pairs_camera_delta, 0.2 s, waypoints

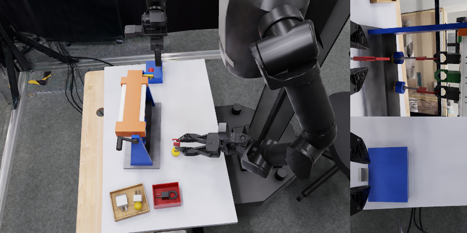R -75 -247 1463, 1 53 85, -4 -85 53, 34. L 14 110 1245, -96 1 28, 15 -83 53, 28. Camera 1192, 0 -53 -85

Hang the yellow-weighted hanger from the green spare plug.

R: position x=+0 y=+0 z=+0 grip=+1 | L: position x=+5 y=+10 z=+10 rotation rx=-0.6 ry=+1.3 rz=-0.8 grip=-28
